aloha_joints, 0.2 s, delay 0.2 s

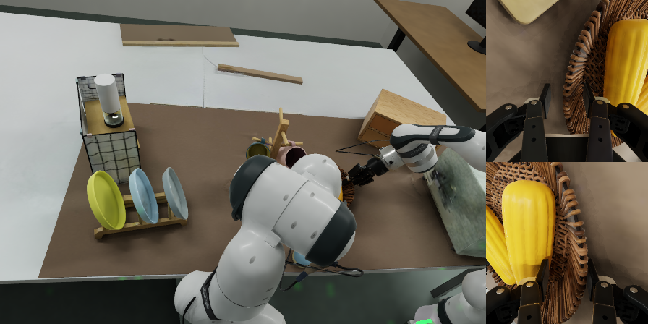R joints -10 13 20 -128 50 131 -33, 505 -157 31, -8 64 -77, 8 -76 -64, 41. L joints -33 2 -14 -151 -24 181 -67, 416 43 27, 34 -32 -89, 65 -60 47, 42. Camera -212 522 966, 64 -21 -74, -11 -98 18
[-0.568, 0.033, -0.236, -2.633, -0.413, 3.153, -1.172, 0.48, -0.181, 0.232, 0.352, -2.230, 0.871, 2.278, -0.570, 0.47]

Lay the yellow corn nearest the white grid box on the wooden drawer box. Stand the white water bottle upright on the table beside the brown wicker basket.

[-0.567, 0.020, -0.240, -2.634, -0.426, 3.149, -1.163, 0.47, -0.189, 0.236, 0.348, -2.225, 0.884, 2.285, -0.587, 0.47]
